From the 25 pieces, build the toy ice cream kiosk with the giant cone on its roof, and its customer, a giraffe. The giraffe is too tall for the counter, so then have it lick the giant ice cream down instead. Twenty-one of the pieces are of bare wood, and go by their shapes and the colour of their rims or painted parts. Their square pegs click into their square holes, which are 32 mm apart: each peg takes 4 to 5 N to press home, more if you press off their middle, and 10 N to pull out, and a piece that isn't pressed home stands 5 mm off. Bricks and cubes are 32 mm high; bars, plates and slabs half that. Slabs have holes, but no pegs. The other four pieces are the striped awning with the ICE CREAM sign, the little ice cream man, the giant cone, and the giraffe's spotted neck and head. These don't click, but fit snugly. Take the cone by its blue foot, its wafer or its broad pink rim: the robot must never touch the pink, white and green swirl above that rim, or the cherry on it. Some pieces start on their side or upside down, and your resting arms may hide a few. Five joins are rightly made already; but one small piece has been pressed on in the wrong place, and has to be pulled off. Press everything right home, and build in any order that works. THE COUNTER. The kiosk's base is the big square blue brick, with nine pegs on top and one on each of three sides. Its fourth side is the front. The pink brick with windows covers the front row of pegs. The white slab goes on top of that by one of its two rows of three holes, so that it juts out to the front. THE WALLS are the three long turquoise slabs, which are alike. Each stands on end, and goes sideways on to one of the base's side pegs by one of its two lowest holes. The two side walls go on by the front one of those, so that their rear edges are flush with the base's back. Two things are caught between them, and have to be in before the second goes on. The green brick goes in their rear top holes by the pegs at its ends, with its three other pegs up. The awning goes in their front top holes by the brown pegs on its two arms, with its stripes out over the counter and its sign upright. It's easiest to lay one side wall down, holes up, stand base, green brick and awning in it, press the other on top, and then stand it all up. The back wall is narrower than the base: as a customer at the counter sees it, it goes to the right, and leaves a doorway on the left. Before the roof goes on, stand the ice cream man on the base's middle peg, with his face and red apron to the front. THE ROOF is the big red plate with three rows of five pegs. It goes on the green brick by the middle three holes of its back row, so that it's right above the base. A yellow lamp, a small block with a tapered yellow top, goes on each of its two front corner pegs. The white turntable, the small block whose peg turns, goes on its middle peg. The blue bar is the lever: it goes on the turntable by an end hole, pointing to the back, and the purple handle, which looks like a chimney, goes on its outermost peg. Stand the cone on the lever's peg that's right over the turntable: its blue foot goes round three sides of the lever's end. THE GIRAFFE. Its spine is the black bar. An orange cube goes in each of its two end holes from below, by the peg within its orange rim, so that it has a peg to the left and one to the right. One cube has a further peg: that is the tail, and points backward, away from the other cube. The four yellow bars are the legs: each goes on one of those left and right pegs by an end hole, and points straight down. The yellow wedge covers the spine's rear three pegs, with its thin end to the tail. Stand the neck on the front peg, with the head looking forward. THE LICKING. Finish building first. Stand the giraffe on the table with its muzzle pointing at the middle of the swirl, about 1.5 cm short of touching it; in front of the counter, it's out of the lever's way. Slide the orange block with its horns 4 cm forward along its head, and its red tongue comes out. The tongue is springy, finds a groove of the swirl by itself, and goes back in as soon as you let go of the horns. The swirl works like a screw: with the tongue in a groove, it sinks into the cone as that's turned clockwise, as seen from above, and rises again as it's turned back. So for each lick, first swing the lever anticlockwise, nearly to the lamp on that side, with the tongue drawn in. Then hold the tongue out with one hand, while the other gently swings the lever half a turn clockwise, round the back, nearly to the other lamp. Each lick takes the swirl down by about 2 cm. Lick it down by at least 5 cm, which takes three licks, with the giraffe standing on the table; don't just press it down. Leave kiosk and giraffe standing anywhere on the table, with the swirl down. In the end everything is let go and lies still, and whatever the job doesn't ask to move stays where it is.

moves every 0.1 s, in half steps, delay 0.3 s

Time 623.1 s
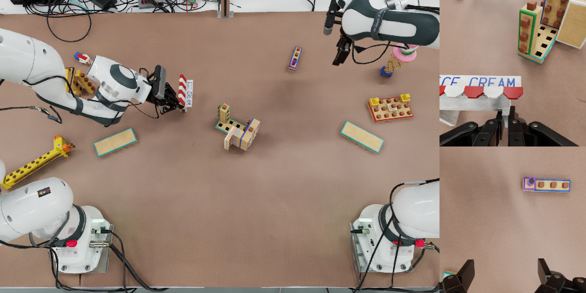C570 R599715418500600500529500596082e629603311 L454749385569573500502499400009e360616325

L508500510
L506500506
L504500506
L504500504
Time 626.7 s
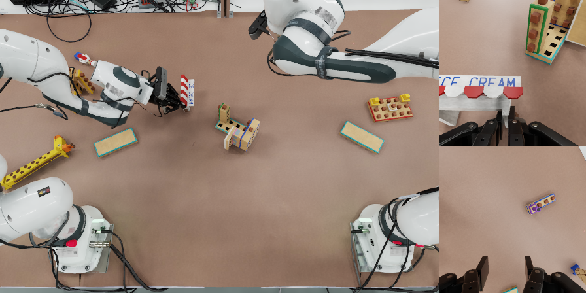C570 R548694399528593522563465569050e613602303 L456753388572570503504500400009e357623331

R434494489524516498500 L498498500
R432494491526516500500 L496494500
R422494489530518500500 L494490500
R412498483532518503500 L488486500
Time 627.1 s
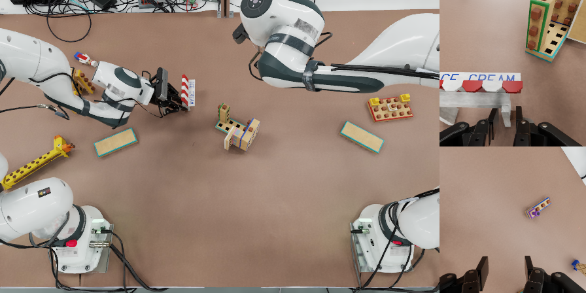C570 R538693396531590530568457559050e609603304 L456755388571570503504500400026e358624332

R406502480534518507500 L484482500
R410504483534518507500 L480478498
R412508485534518511500 L472470498
R412512487534518513500 L464462495
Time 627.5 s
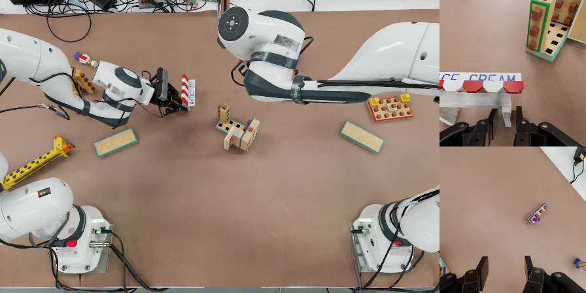C570 R525692391532586540574451546050e604605304 L456755388571570503504500400026e357624332

R414514489532516513500 L460456491
R414518489532514515500 L462452487
R414522489534514517500 L464454479
R416524491532512519500 L468458473
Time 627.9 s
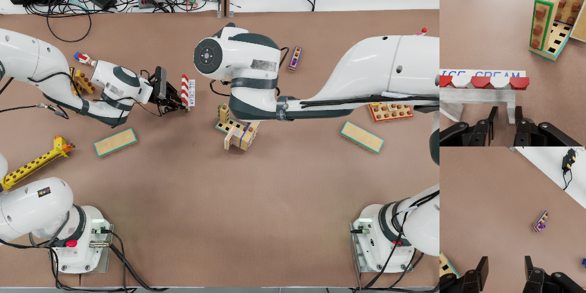C570 R512694387530581551580450532050e598609304 L454754390571570504506501400026e357623331

R418530489532510521500 L460452477496506504500
R416534489532510523500 L450446481492506506500
R416536491530508522500 L440440487490506508500
R412542491528506524500 L422440495486506516500
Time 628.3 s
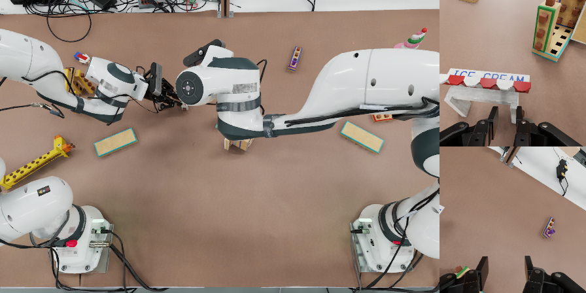C570 R500698382526575561586453520050e591613305 L451750391572569505505502400026e356620328

R412548493528506526500 L410440503484506522500
R410552493528504528500 L406438508480506526500
R434540499520502522500 L426450503484504522500
R436544497518502522500 L430454505486502526500
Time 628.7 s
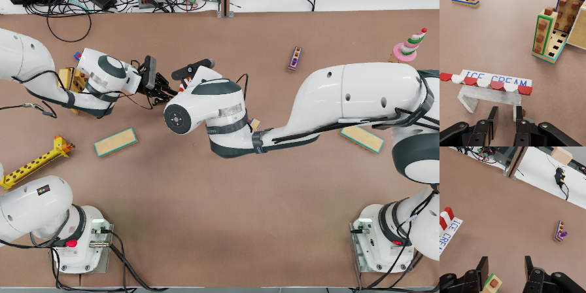C570 R488703378521568570591461511050e585617304 L445744394571571501503498400026e357615323

R434546499518502524500 L430456505486502530500
R428552497520502528500 L424454509481502534500
R440544497516500522500 L434458503486500528500
R442554495516500522500 L432456505486496530500
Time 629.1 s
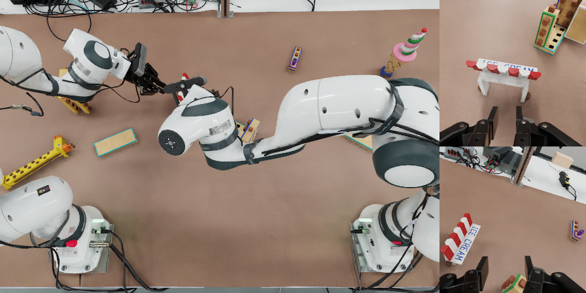C570 R479711376515564576595471506050e578623304 L435738399565576496502493400026e360610318

R440560497516498522500 L428458505487494534500
R436570497516498526500 L420456507485494538500
R448558499512498520500 L432460501489494532500
R450564501512498520500 L432458501489492532500
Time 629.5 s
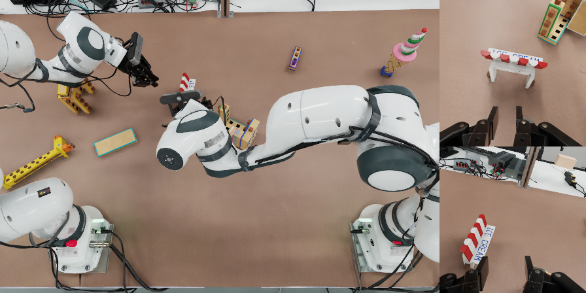C570 R472718373509559580598481504050e573628303 L428733403556582493503489401026e362608315

R448566503512498522500 L428460501491490536500
R444576501514498526500 L422458503491488540500
R454562503510498522500 L434462497491490532500
R456568505508498518500 L426456503493484538500
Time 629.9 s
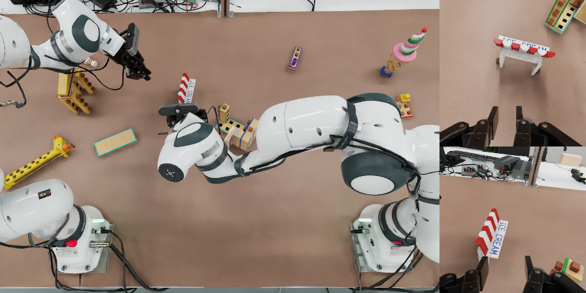C570 R465728372503556583599490503050e569635303 L421729407546588492507487401026e364607314

R458566509506496514500 L414454507495480544500
R464550511506496512500 L422460501495482538500
R470540514504498508500 L424456501497482538500
R476530516504498506500 L424458499497482538500
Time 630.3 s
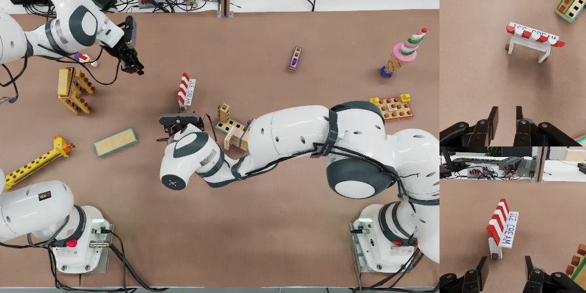C570 R461738371499553585600498503050e565642302 L414725411534594494514488402026e365606313

R478522516504498506500 L424460499499480538500
R482516514504498506500 L436464495497484532500
R484514514504498506500 L440466491500484528500
R486510514502498504500 L440470489500484526500
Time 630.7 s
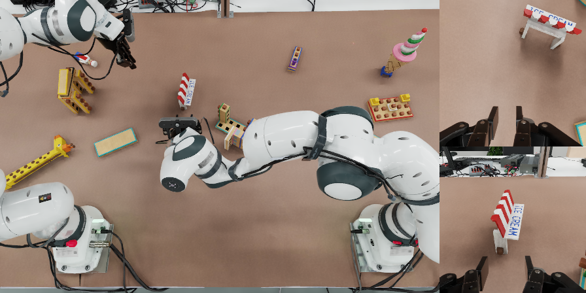C570 R458744372498552585600499503050e562647302 L408722415522598497522492403026e367605311

R488510514502496504500 L440470489500484526500
R488508514 L442470489500486526500
R490508512 L444470487500486524500
R490506510 L446470487498486524500
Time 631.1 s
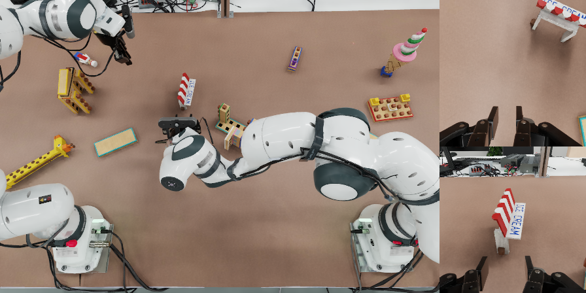C570 R458745373498552585600500503050e562649303 L404720417515599499527495404026e368605311

R490506508 L448472485498486522500
R490506508 L450472485498488522500
R494508508 L452474485500488520500
R496506506 L454476483498490518500
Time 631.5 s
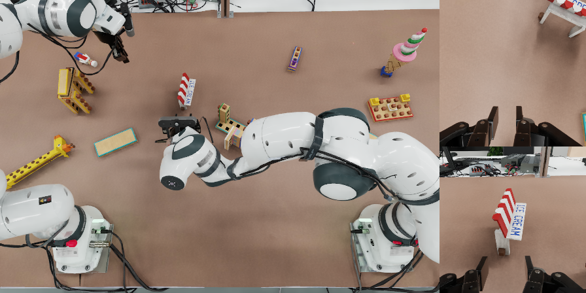C570 R457745373497552586600500503050e562650303 L402718418510600500530497405026e368605310

R500504506 L456478481498490518500
R500502504 L456478479498490516500
L458478479498492516500
L458478479498492516500
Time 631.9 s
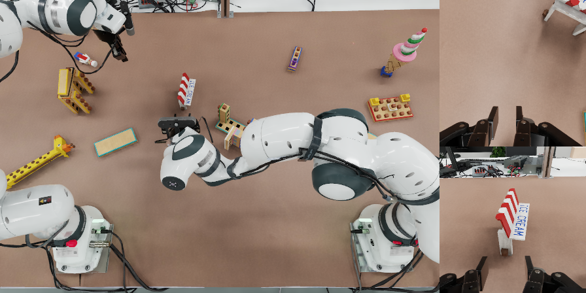C570 R456746374496551586600500505050e561650303 L401718419508600501531499405026e369605310

L458478479498492516500
L460478479498492516500
L460478479498492516500
L458478479498492514500
L458478479498492514500
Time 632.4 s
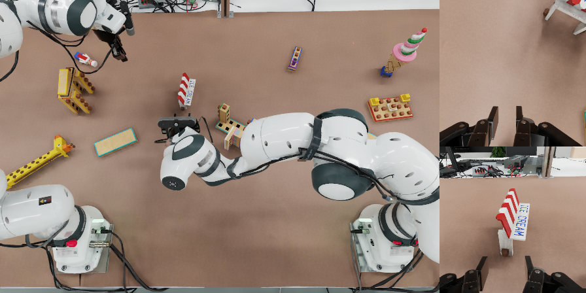C570 R456746374496551586600501505050e561651303 L401718419507600501531499405026e369605310

L458478479498492514500
L460478479498492514500
L460478479498492514500
L466480481498492512500
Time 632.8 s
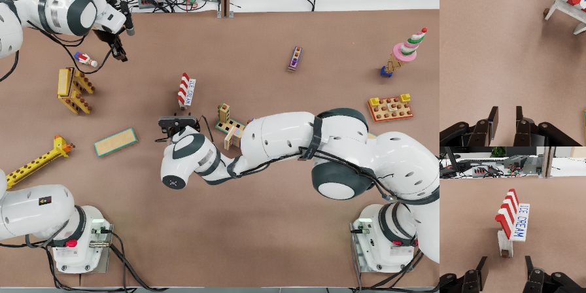C570 R456746375495551586600501505050e561651303 L401718419507600501531499405026e369605310

L470484482498494512500
L472488484498494512500
L472490484498494510500
L474490484498494510500
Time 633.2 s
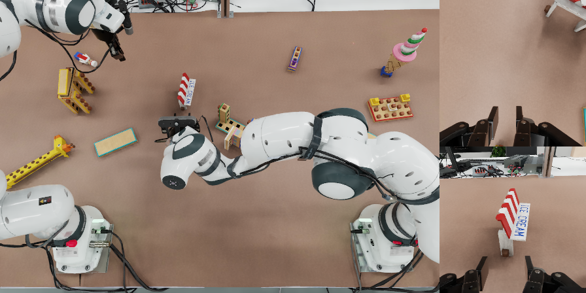C570 R456746374495551586600501505050e561651303 L399716419505600501532499405026e369604310

L474490484498494510500
L474490484498494510500
L474490484498494510500
L474490486498494510500
L474490486498494510500
L480490488500496508500
L482490488500496506500
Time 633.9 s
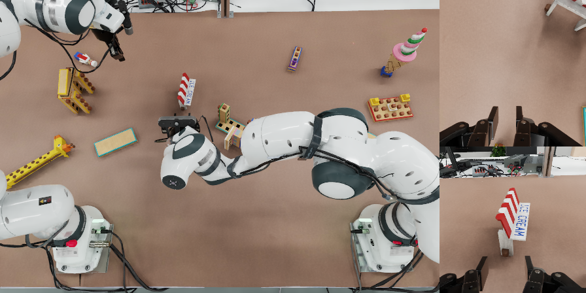C570 R456746374495551586600502505050e561651303 L398716418504600500533499406026e369604309

L484492488500496506500
L484492488500496506500
L484494488500498506500
L484494488500498506500
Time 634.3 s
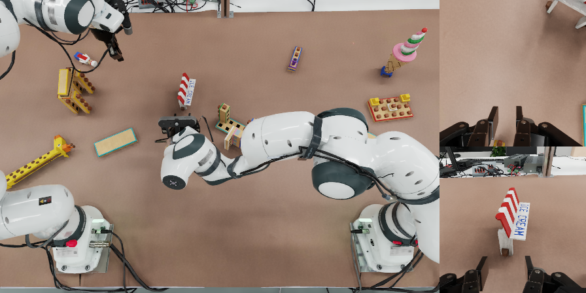C570 R456746374495551586600501505050e561651303 L398716418503600500534499406026e369604309

L484494488500498506500
L484494488500498506500
L484494488500498506500
L486494488
L490496488
L494498492
L498502496
hold
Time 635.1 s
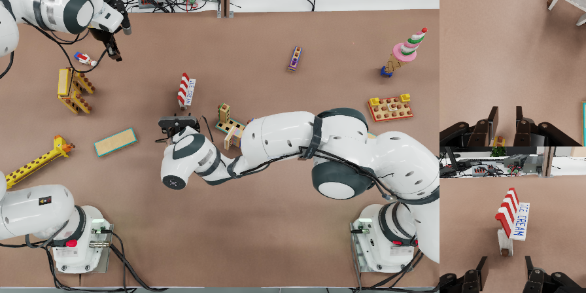C570 R456746374495551586600501505050e561651303 L396715417501600500534500406026e369604308

hold
hold
hold
hold
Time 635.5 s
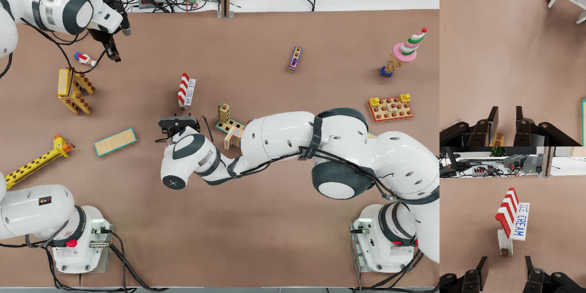C570 R456746374496551586600501504050e562650304 L396715416501600500535500406026e369603307

R506486502
R512474502498502498500
R522448506496504494500
R532428509494506490500
R544416509490506488500
R552412507486506486500
R556414505486506484500
R562420507484506482500
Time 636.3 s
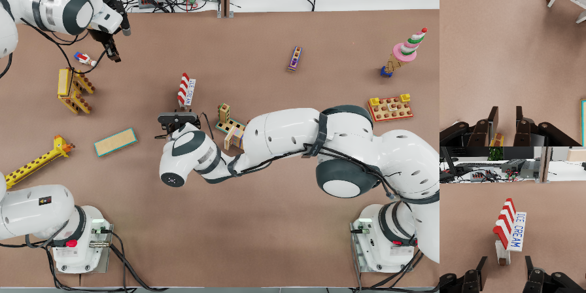C570 R458737376498551586600500502050e564645304 L396715416501600500535500406026e369603307

R566426505482506482500
R566430507482506482500
R572434509480508482500 L502498508500500500525
R574436509478508482500 L504494514500500500525
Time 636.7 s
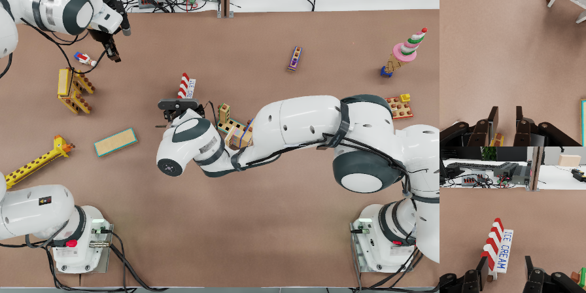C570 R466723379505554584600493499050e569635304 L396715416500600500535500406026e369603307

R576440509476508482500 L506490518500500502523
R588436515472508480500 L512462518500504506510
R602432520468508477500 L518434516500508510500
R602438520468506479500 L524412512500512512500
